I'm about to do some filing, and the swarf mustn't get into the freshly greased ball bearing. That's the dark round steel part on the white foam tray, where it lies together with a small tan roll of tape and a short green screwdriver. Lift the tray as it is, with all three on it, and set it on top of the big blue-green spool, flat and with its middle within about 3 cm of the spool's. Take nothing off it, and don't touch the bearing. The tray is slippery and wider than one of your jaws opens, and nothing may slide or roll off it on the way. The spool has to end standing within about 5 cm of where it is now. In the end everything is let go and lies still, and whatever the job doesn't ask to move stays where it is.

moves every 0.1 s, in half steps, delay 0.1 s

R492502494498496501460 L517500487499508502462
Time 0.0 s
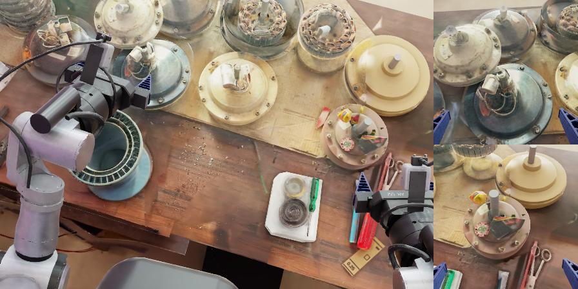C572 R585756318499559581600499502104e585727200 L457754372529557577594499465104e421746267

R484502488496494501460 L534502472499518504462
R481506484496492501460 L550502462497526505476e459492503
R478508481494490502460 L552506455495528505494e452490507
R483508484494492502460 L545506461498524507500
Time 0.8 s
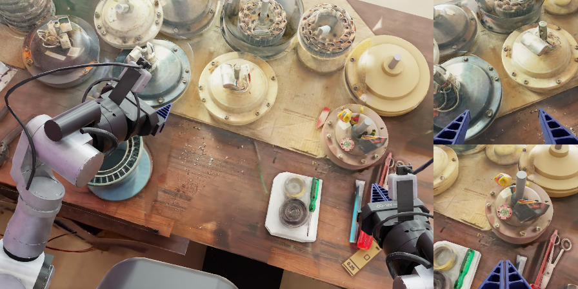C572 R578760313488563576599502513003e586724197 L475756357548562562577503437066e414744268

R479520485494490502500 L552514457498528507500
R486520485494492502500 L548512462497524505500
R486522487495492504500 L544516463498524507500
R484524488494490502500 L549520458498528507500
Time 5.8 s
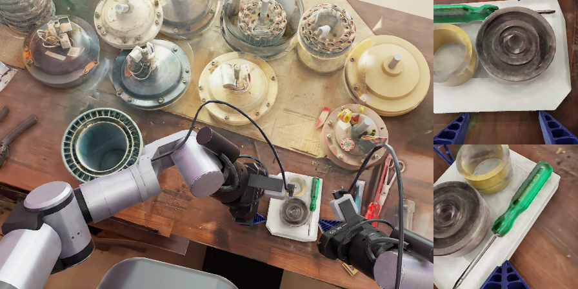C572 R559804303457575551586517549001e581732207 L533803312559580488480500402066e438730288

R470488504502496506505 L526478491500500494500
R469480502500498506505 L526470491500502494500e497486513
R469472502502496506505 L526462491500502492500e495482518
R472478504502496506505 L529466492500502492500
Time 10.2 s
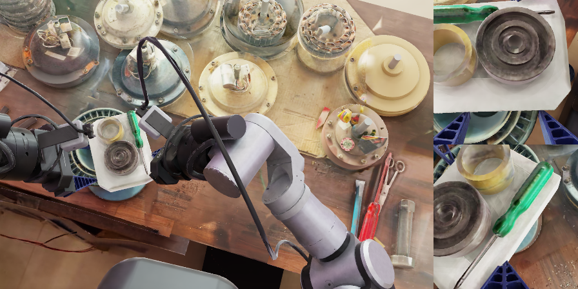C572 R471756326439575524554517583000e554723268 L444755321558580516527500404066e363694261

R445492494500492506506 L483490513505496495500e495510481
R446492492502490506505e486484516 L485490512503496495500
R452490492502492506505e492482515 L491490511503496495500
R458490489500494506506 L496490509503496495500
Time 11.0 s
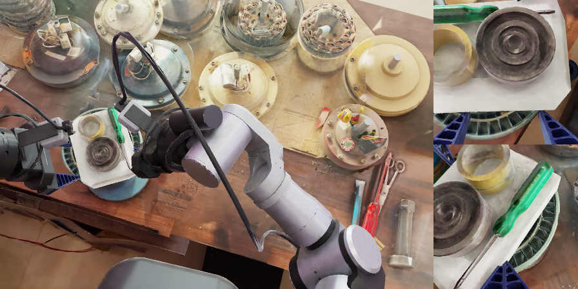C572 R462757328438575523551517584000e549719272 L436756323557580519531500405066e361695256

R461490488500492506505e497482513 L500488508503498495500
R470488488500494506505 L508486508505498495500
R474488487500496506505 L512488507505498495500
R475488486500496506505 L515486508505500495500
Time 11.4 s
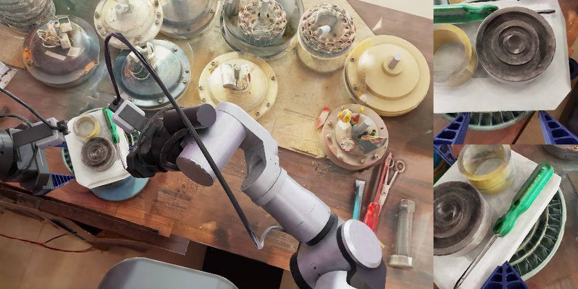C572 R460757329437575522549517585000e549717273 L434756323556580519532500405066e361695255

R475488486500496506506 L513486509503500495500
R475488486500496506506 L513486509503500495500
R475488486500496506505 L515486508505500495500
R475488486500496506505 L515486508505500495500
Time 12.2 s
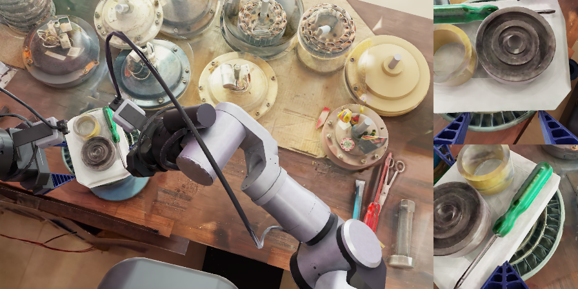C572 R460757329437575522550517585000e549717273 L434757324557580519532500405066e361696255

R473494491500494506505 L511494509503500495500
R473496491500496506505e500490506 L513498509
R473496491500496506505e502488506 L513498509
R475496490500496506505 L515496508503500495500
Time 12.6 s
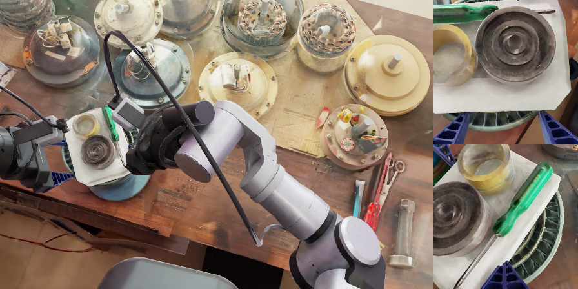C572 R459759330437575522550517585000e548716274 L433758324557580519532500405066e361696256

R476498488500496506505 L512498507503500495500
R476496488500496506506 L514498505503500495500
R476492488500496506505 L514494506503500495500
R476490488500496506505 L512490507503500495500
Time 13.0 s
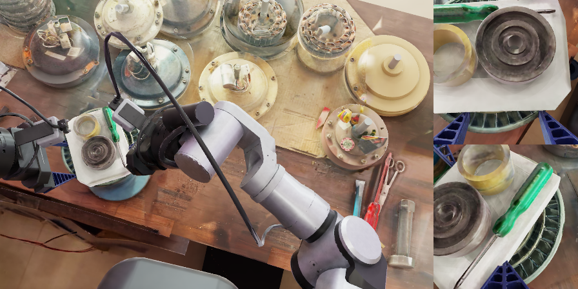C572 R459760331437575522550517585000e549715274 L433760325557580519532499405066e361697256

R476488488500496506505 L512490507503500495500
R476488488500496506505 L514490505503500495500
R475488486500496506505 L514490505503500495500
R475488486500496506506 L512490505503500495500
R476488488500496506505 L512488505503500495500
R476488488500496506505 L514488505503500495500
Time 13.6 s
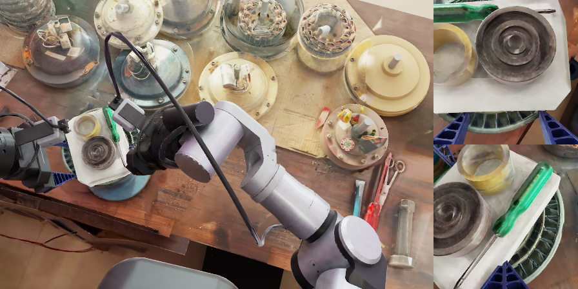C572 R459760331437575522550517585000e549716274 L433760325557580519532499405066e362697256

R481492491500498506505 L507492504
R488496495499498504505 L503496503501500498500
R495498497501498502505 L499498502
R502500501500500500506 L494500502501500502500
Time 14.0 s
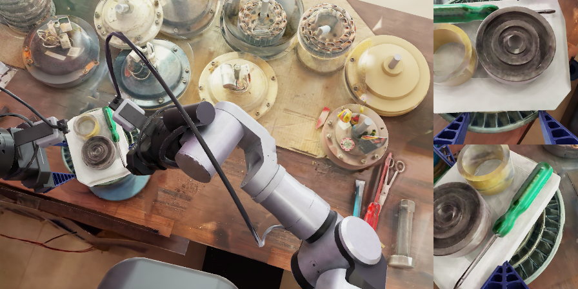C572 R459761331437575522549517585000e549716274 L433760325557580519532500405066e361697256

R512494505500500500505 L485494498
R519490509500500500505 L478490496
R533476516502500499505e526478505 L469478492
R540462518500500500505e531472506 L462464490
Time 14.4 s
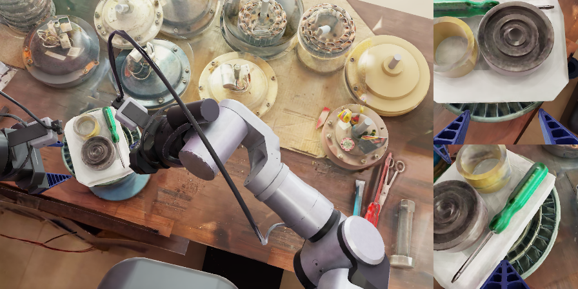C572 R461759331437575521549518585001e550714274 L430758324557580519532500405066e361696254

R546452523502502499540 L453454488502500499537
R548448522502502501540 L449450487502500499537
R543454519502500501540 L456458491500498500524
R533464516500500500540 L467466494501498502506e500512484
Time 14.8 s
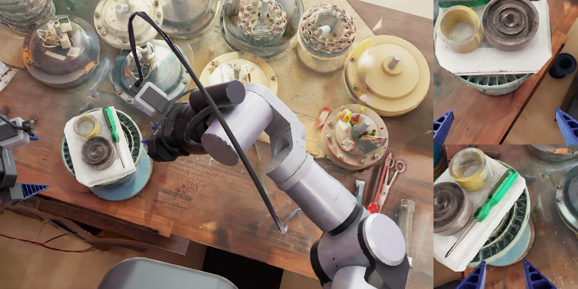C572 R470750335437574521549517586041e556709275 L421749320557580518531500405100e359694248

R517482510500500500540 L481482499e502514491
R508494506500502500540 L493492504
R502498501500502500524 L497498503
R502498501500500500510
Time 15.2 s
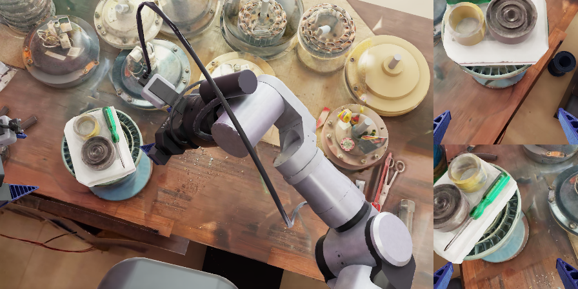C572 R473747336437574521549517586097e557707276 L418746320557580519532500405103e359695246

hold
hold
hold
hold
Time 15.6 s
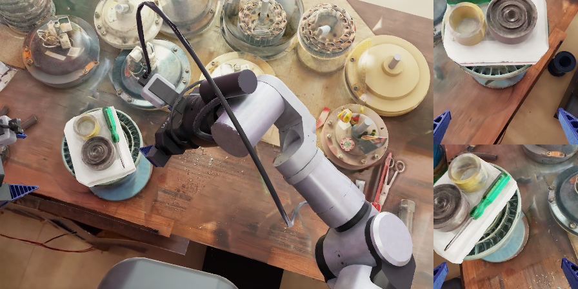C572 R473747336437575521549517586102e557707276 L418746320557580519532500405103e359695246

hold
hold
hold
hold
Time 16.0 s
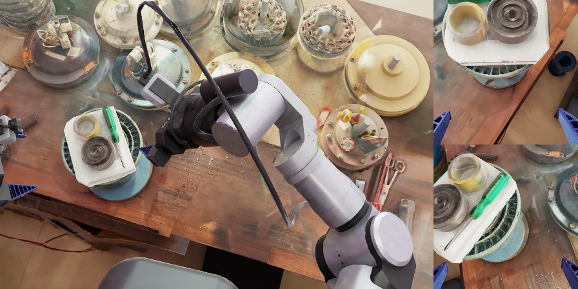C572 R473747336437574521549517586102e557707276 L418746320557580519532500405103e359695246

hold
hold
hold
hold
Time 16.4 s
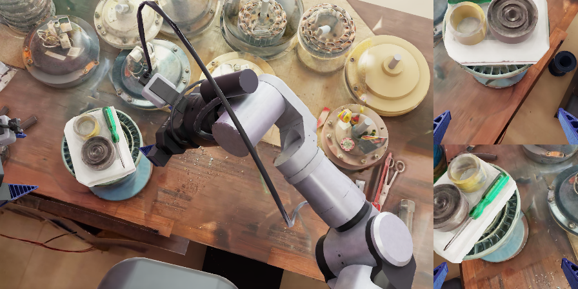C572 R473747336437574521549517586102e557707276 L418746320557580519532500405103e359695246

hold
hold
hold
hold
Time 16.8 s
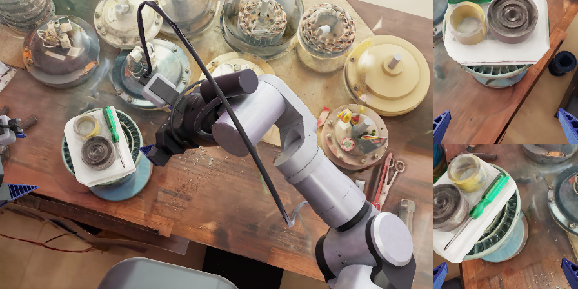C572 R473747336437574521549517586102e557707276 L418746320557580519532500405103e359695246

done
